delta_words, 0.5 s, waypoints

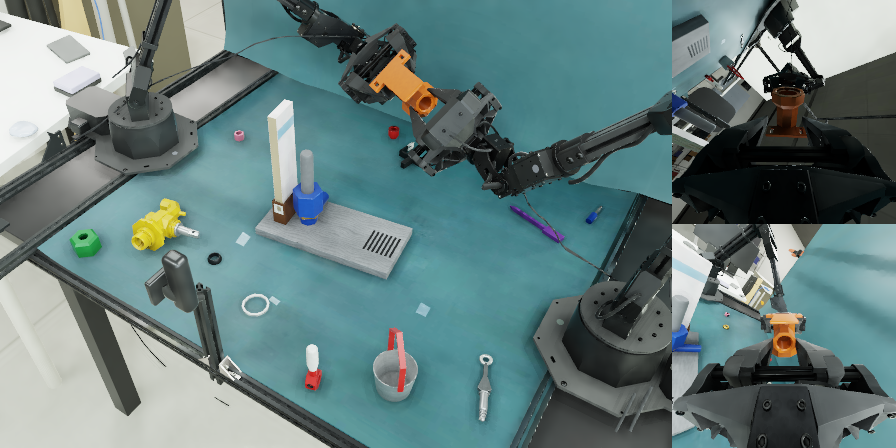R 139 558 873, -52 -9 85, 68 -64 35, 34. L 101 575 970, 37 -9 -92, 70 -62 34, 59. Camera 796, 0 69 73, 100 0 0

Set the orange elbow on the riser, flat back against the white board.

R left 1 up 4 away 1 tipleft 1 close 34 L left 1 up 9 away 1 tipright 1 open 1
